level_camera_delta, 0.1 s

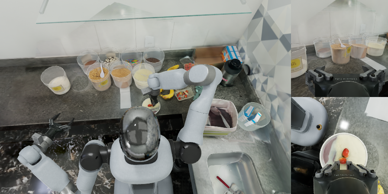R 58 1151 605, -2 100 -2, -39 1 92, 17. L -497 1019 460, 33 26 91, 94 1 -34, 102. Camera 1390, 0 86 51, 100 0 0

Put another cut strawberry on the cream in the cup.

R500502502500500500514
